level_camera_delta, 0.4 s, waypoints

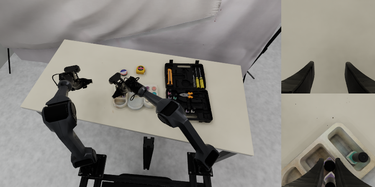R -144 894 557, -35 87 36, 70 -1 72, 14. L -372 826 546, -9 93 36, 97 0 25, 39. Camera 962, -1 86 51, 100 2 0

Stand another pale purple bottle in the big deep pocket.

R501502499499500500486 L500500500500500500501
